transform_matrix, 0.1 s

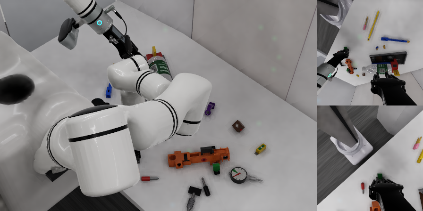R 252 -4 11, 0 0 -100, 64 77 0, 17. L 423 158 157, 38 -48 -79, 69 72 -11, 25. Camera -194 -531 1012, 47 46 -75, 70 -71 0
right matrix: -0.771 0.636 -0.002 0.252 0.636 0.771 -0.004 -0.004 -0.001 -0.004 -1.000 0.011; gripper: 0.017
left matrix: -0.620 0.689 0.376 0.423 0.504 0.717 -0.482 0.158 -0.601 -0.110 -0.791 0.157; gripper: 0.025

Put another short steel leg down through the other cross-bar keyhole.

right matrix: -0.772 0.636 -0.001 0.252 0.636 0.772 -0.001 -0.004 0.000 -0.001 -1.000 0.019; gripper: 0.000
left matrix: -0.647 0.671 0.361 0.415 0.477 0.727 -0.495 0.158 -0.595 -0.148 -0.790 0.157
